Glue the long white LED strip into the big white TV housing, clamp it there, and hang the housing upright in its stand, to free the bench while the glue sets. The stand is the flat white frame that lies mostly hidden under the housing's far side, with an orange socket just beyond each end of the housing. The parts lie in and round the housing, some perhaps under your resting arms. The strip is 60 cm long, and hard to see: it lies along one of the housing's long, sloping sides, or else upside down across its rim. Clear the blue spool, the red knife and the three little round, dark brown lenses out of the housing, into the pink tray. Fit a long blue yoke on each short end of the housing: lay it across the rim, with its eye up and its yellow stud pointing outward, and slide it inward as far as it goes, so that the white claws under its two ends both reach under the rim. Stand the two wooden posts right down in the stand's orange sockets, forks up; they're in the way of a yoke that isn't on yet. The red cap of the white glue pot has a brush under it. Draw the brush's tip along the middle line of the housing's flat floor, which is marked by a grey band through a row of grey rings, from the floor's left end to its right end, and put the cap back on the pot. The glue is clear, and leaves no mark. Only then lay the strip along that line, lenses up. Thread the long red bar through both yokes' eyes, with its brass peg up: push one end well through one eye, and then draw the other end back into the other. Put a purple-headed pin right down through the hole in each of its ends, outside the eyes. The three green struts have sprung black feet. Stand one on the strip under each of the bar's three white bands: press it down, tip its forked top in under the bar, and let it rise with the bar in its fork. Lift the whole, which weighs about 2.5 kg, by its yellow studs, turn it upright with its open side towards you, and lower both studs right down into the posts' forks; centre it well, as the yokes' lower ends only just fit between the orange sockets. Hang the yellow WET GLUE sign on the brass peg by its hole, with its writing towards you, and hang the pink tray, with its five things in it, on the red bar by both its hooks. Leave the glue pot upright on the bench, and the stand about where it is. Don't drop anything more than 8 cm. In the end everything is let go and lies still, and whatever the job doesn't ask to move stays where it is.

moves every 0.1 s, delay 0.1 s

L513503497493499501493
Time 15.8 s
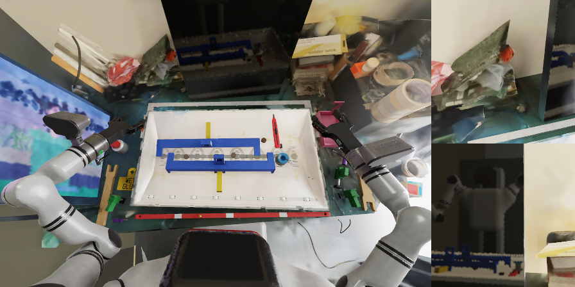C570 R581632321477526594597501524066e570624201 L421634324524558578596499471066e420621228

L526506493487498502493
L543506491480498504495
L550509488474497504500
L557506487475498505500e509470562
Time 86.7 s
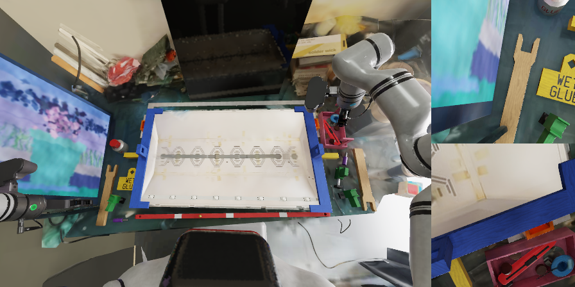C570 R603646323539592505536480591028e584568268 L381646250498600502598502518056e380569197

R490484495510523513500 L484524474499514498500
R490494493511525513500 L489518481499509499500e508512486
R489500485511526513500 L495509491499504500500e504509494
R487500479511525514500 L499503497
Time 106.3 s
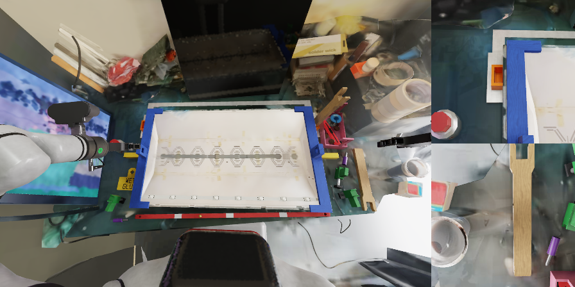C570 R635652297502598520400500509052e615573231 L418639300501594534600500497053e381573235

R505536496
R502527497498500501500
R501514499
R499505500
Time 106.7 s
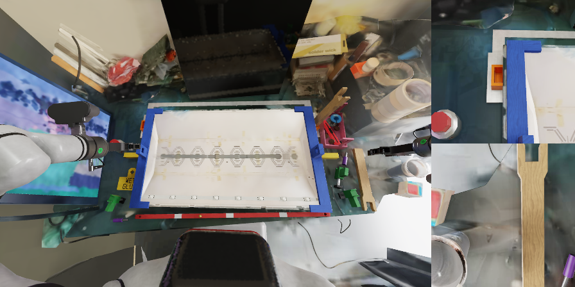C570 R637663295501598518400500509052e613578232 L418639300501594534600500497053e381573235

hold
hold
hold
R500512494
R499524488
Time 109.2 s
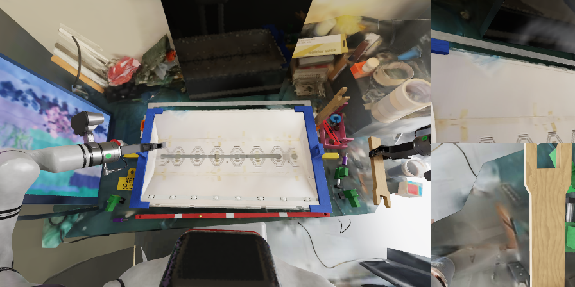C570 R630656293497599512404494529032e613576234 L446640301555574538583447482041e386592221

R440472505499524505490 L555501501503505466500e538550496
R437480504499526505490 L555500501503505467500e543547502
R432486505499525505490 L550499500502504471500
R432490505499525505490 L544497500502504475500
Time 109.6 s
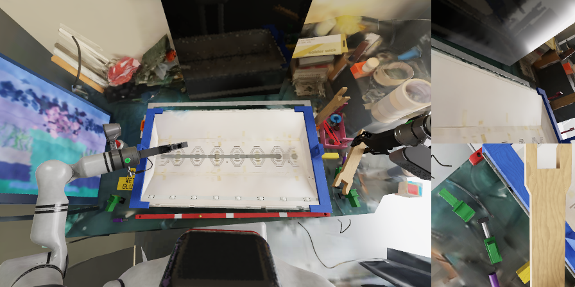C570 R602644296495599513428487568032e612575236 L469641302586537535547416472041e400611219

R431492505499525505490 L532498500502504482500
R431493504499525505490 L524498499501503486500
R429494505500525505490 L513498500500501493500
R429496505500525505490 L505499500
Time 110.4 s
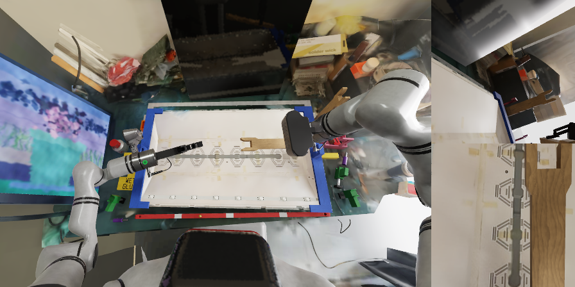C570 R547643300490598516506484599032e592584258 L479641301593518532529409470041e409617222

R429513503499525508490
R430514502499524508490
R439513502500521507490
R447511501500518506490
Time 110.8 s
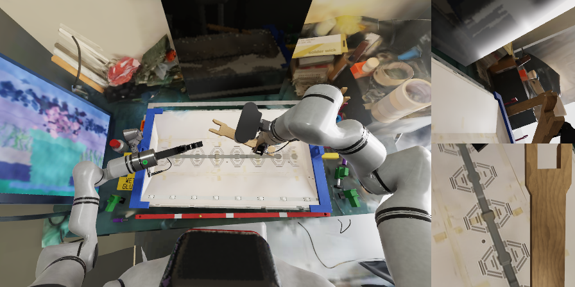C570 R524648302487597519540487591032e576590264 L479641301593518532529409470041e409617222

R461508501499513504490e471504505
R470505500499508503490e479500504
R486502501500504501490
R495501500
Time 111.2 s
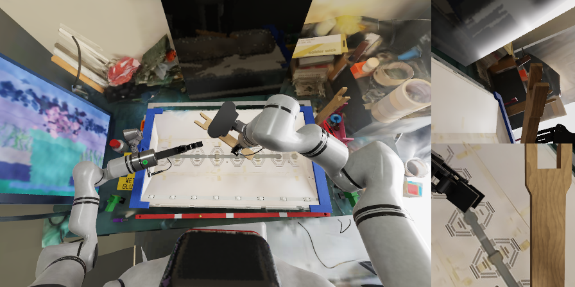C570 R509651302485597521556491583032e565593266 L479641301593518532529409470041e409617223

hold
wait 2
L506500510
L513500520
L519499524500502500500
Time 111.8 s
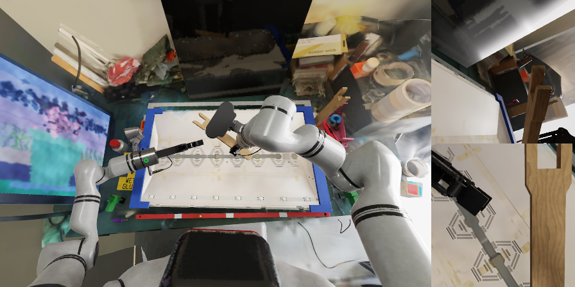C570 R509651302485597521556490582032e564593267 L481641305593519533529409470041e410617226

L520500523
L520500518
L520501512
L519502508
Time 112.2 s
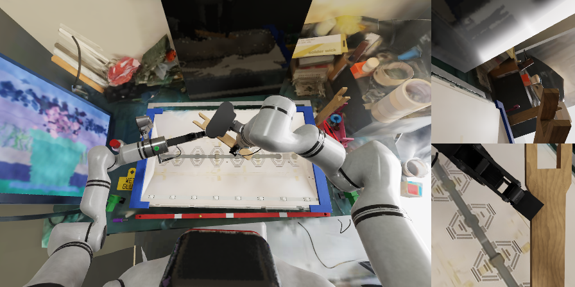C570 R509651302485597521556490582032e564593267 L488641312593519531529409470041e413616234

L517503506
L510501503500500499460
L504500500500500499460
L500499500500500500473
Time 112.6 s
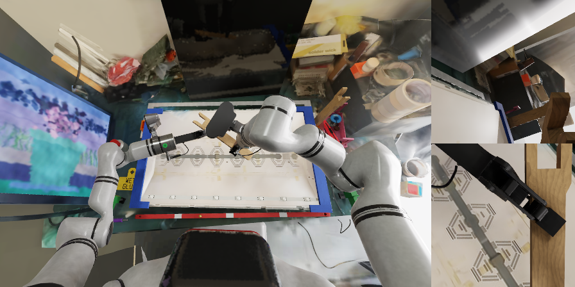C570 R509651302485597521556490582032e564593267 L493642314593518531528409470014e416617236

L500500500500500500488
L500500500500500500487
L499500500500500500487
R500500500500500500522
R500499500500500500522
R500500500500500500520
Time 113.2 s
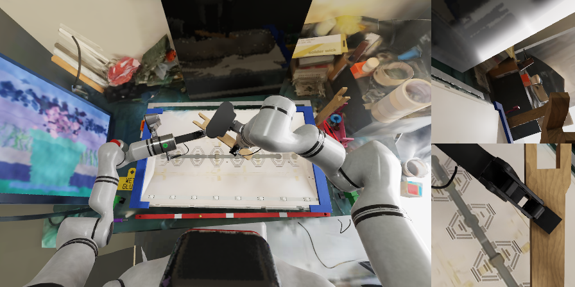C570 R509651302485597521556490582041e564593267 L493642314593518531528409470014e416617236

hold
R502490498
R503481495
R503474495
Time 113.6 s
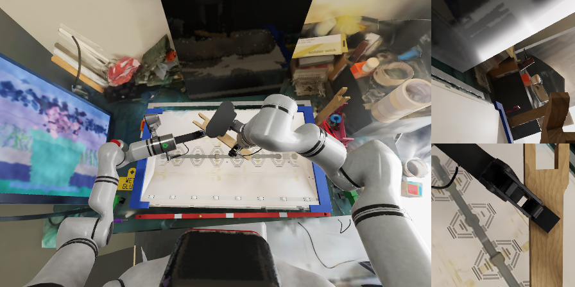C570 R509647301485597521556491582053e564591267 L493642314593519531528409470014e416617236

R504473495
R504477496
R503482497
R502491498e507487504
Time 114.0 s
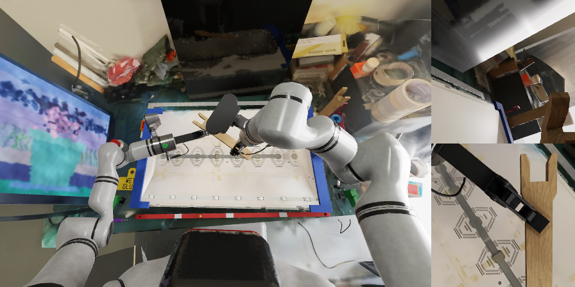C570 R511638300485597521556491582053e564587269 L493642314593518531528409470014e416617236

R501496500e507491502
R501498501
hold
hold
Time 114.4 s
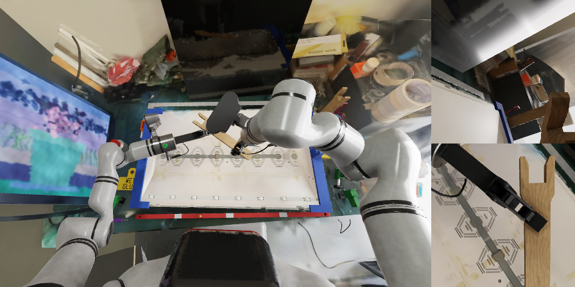C570 R511638299486597521556491582053e566585270 L493642314593518531528409470014e415617236

hold
R515500500501506501500 L492488503501498503490
R529501499501511502500 L483477506502496507490
R549503499501518502500 L469466511504494512490
R560502498501523503500e551502480 L461461512504493515490
R568503498500525503500e557499474 L454458516505492518490
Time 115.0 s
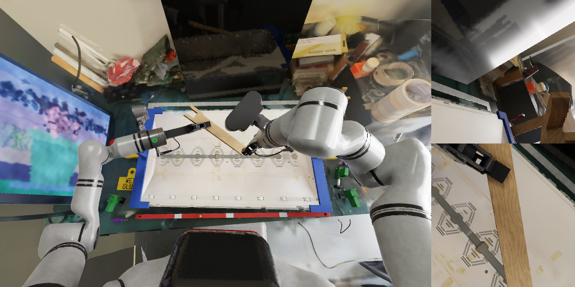C570 R523637299486596525571492570053e576587265 L485631317589527537539413470014e407613234

R570503498501525503500 L450460517505491520490
R570503497501526503500 L444473520507490522490
R570504496500526503500 L440485521507489524490e474468500
R569504495500526503500e542494457 L435496521506488525490
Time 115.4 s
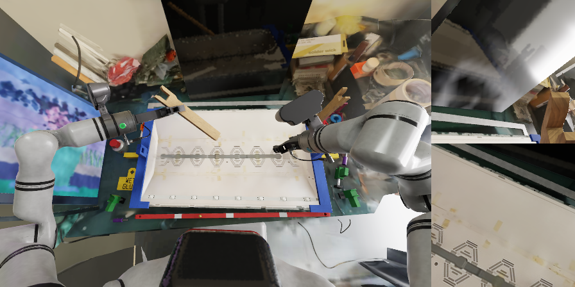C570 R550638298491595531591495541053e595588253 L465617324573547550565430471014e393599234

R566503495501526503500e537492456 L434499521507488526490
R558501496501522502500 L433503521506487526490
R549502496500518502500 L432502522507487526490
R536503498500513502500 L435509521506488525490
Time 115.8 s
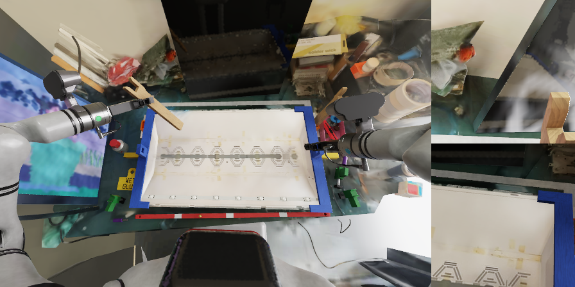C570 R574639297498594534600499509053e608587238 L438617332543563565589460480014e386589233

R527502498500510501500 L438515520506489523490
R514501499500505500500 L449518516505491519490e504510498
R505500499 L457517514504492516490e506515499
R501500500 L472516510503494511490
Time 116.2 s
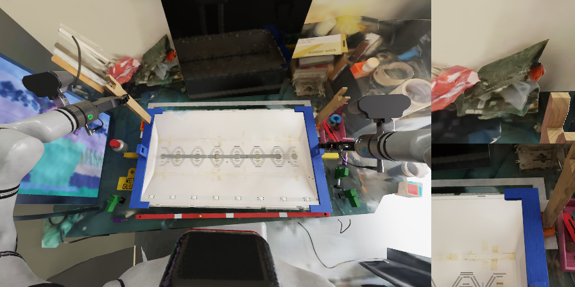C570 R583639296500594534600500498053e610587232 L413624340509566575600493493014e385588232

L479511508502496508490
L490505504501498504490
L497501502
hold
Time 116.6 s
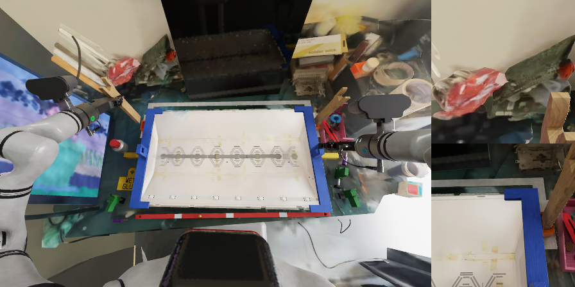C570 R583639296501594534600500498053e610587232 L407627342502565576600501497014e387591232

hold
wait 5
L501510499
L501520498
L501525497
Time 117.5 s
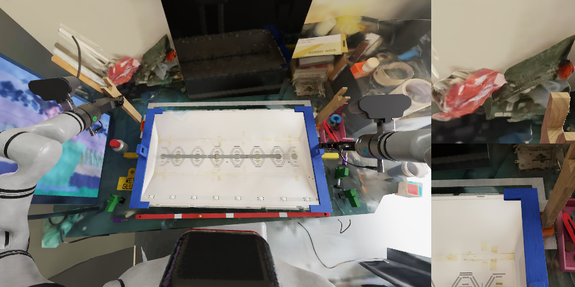C570 R583639296501594534600500497053e610587232 L408629342502564577600501497014e387592231

L499521499
L499512499
L499504499
hold
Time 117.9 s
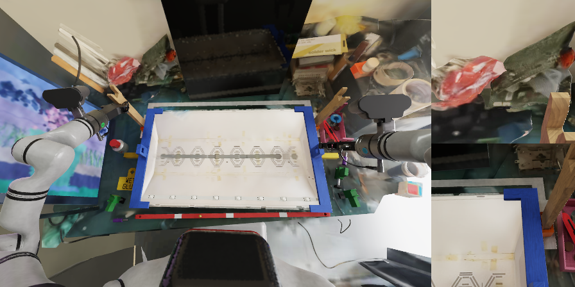C570 R583639296501594534600500497053e610587232 L408636342502565576600500497014e389596229

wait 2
L499503500
L499506500
L499507500
L499507500
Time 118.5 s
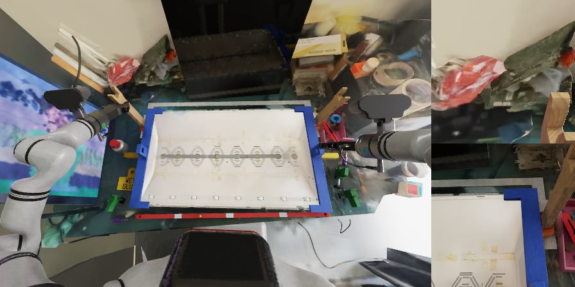C570 R583639296501594534600500497053e610587232 L408637342502565576600500497014e389597229

L499507500
L499506499
L499507499
L500500500
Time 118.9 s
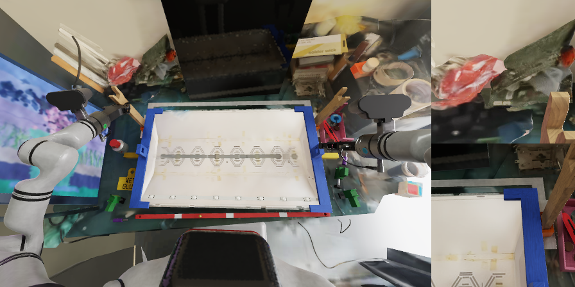C570 R583639296501594534600500497053e610587232 L408638342502564577600501497014e390597229

L500500500500500500490
hold
hold
L500495500
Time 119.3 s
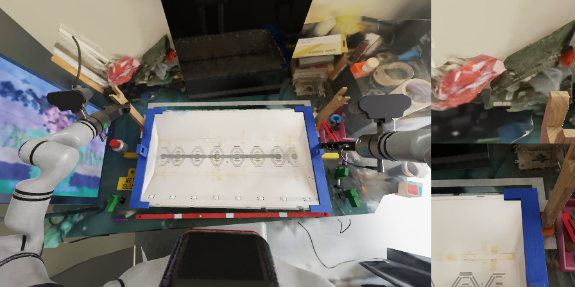C570 R583639296501594534600500497053e610587232 L408638342502564577600500497014e390598229

L500490500
L499492500
L499497500
hold
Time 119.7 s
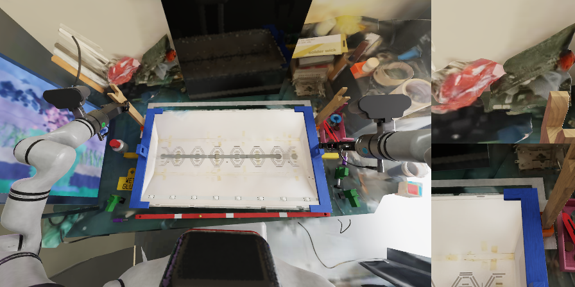C570 R583639296501594534600500497053e610587232 L408635343502564577600501497014e389597229

hold
L498502498
L498504497
L498503498501500499490
L500504499
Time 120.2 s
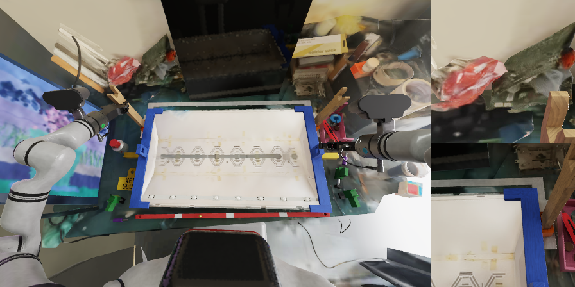C570 R583639296501594534600500497053e610587232 L408636342502563577600500497014e389597228

L500506499
L500507500
L500508500
L500508500
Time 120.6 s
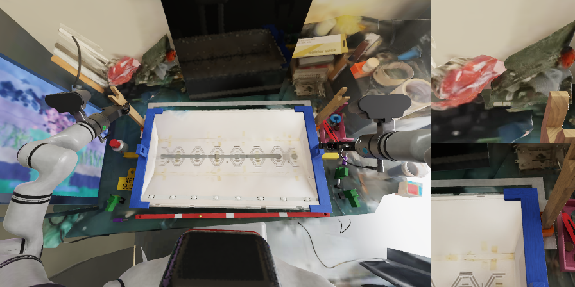C570 R583639296501594534600500497053e610587232 L408638342503563578600500497014e390598227

L500507500
L500507500
L500507500
L500507499
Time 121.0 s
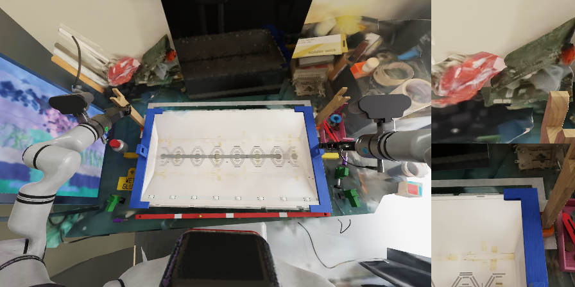C570 R583639296501594534600500497053e610587232 L408640342503563578600500497014e390599227

L500507499
L500508500
L500507500
L500507500
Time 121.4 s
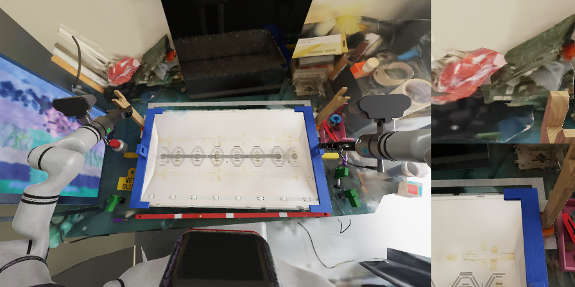C570 R583639296501594534600500497053e610587232 L408643342503563578600500497014e391601226

L499508500
L500507500
L500504500
hold
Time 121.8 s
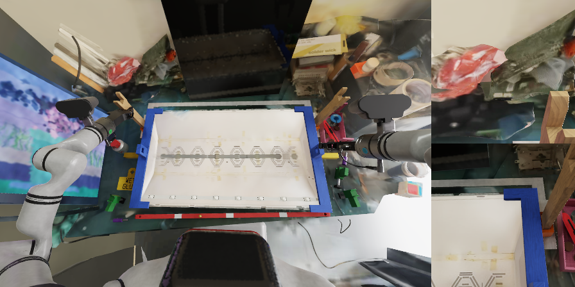C570 R583639296501594534600500497053e610587232 L408645342503563578600500497014e392601226

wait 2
L500501499500500500527
L500501499500500500527
L500501500500500500523
L501500500500500500506
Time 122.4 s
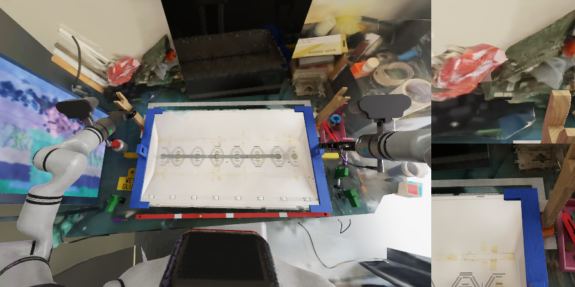C570 R583639296501594534600500497053e610587232 L408645342503563578600500497039e392601225

L500492489
L500483478
L493482472499500501511
L489486471498501502511
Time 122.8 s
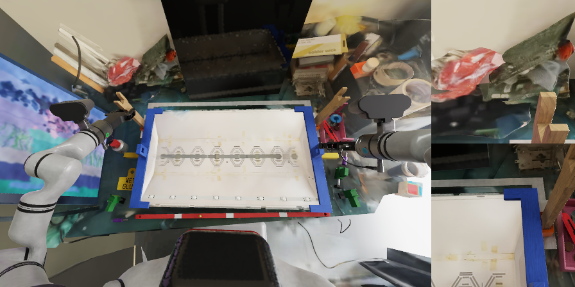C570 R583639296501594534600500497053e610587232 L408640335503563578600500496044e389599220

L479498477497506505507
L472508483496510508500
L468512486495515511500
L471511488494521514500
